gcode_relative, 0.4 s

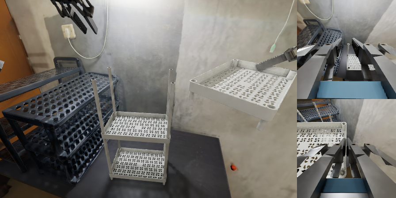R 511 -375 609, 59 51 -62, 68 -73 4, 2. L 566 201 715, 77 -7 -64, -9 -100 0, 29. Base. Camera 42 -1 728, 88 1 -47, 1 -100 0

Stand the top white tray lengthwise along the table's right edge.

T1 G91 G1 X48.3 Y26.9 Z-90.3 A-1.2 B2.0 C10.7 S0.0
T2 G91 G1 X0.0 Y0.0 Z0.0 A0.0 B0.0 C0.0 S30.3
